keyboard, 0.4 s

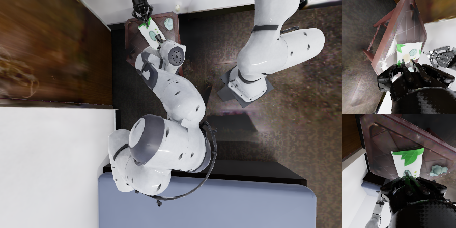R -273 798 522, 5 85 -52, 91 18 38, 0. L -181 791 392, -36 77 53, -42 -64 64, 26. Camera 945, -16 99 -2, 99 16 0

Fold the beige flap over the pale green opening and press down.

R> a10 f4 s3 q2 j1 L> a2 r1 w9 k3 l2 x1
